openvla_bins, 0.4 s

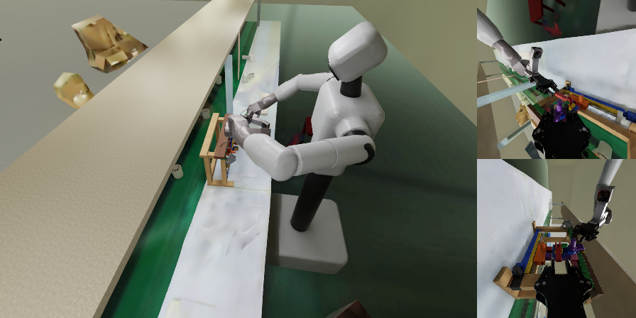R 1 -143 1223, -39 65 -66, 1 -71 -71, 26. L 10 -123 1110, 8 0 100, -8 100 0, 25. Camera 906, 0 -70 -71

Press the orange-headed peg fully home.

153 126 121 161 131 137 95 123 129 92 138 125 117 91
